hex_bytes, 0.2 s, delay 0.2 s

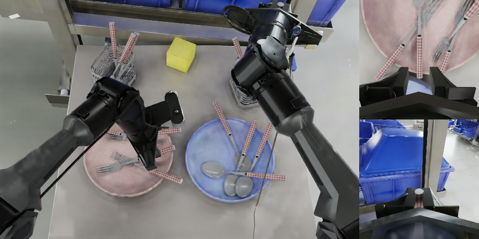R 204 533 497, 33 37 86, 94 -2 -35, 11. L -33 772 318, 26 97 2, -25 5 97, 32. Camera 860, 3 90 44, 100 -3 0

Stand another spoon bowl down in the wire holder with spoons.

68D7F98878007FE80AFFF8008008008008008009EF
